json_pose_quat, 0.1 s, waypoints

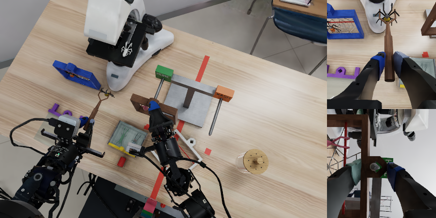R 316 89 204, 76 65 -2, -1 5 100, 31. L 218 236 176, 85 3 -52, 2 -100 -2, 11. Camera 160 -3 820, 25 10 -96, 38 -93 0
{"right": {"position": [0.316, 0.089, 0.204], "rotation": [0.306, 0.282, 0.658, 0.628], "gripper": 0.031}, "left": {"position": [0.218, 0.236, 0.176], "rotation": [0.015, -0.873, -0.006, -0.488], "gripper": 0.011}}

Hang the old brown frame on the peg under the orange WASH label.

{"right": {"position": [0.260, 0.088, 0.205], "rotation": [0.303, 0.278, 0.661, 0.628], "gripper": 0.000}, "left": {"position": [0.218, 0.235, 0.176], "rotation": [0.011, -0.873, -0.007, -0.488], "gripper": 0.000}}
